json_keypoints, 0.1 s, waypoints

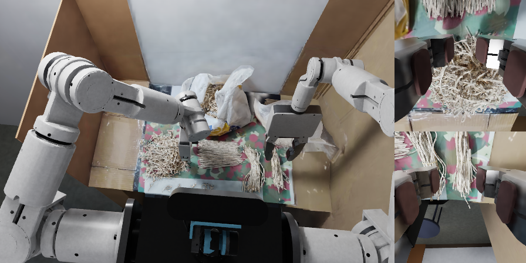R 359 -270 132, -23 -4 -97, 1 -100 4, 69. L 376 85 53, 0 0 -100, -100 2 0, 44. Camera -27 34 1266, 38 1 -93, 8 -100 2
{"right": {"points": [386.4, -265.3, 248.3, 358.1, -226.0, 129.9, 359.3, -314.9, 133.5]}, "left": {"points": [375.5, 85.4, 173.1, 343.7, 86.3, 53.0, 407.8, 84.7, 53.1]}}

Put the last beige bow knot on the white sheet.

{"right": {"points": [385.5, -266.8, 248.5, 357.7, -226.2, 130.2, 359.0, -315.8, 133.1]}, "left": {"points": [374.3, 84.8, 173.1, 341.1, 86.6, 52.7, 410.3, 84.5, 53.4]}}
